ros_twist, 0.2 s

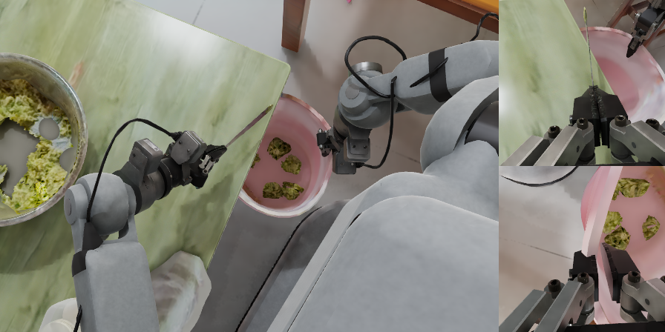R 134 -285 415, 7 15 -99, 83 55 14, 11. L 302 -151 578, -27 -65 -71, -96 18 20, 1. Camera 141 11 1707, 9 -14 -99, -85 -53 0

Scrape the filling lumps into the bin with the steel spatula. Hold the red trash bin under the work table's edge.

right_twist: {linear: {x: -0.041, y: -0.107, z: -0.062}, angular: {x: 0.02, y: -0.02, z: -0.20}}
right_gripper: {position: 0.000}
left_twist: {linear: {x: 0.059, y: 0.011, z: -0.016}, angular: {x: -0.08, y: -0.11, z: -0.09}}
left_gripper: {position: 0.000}
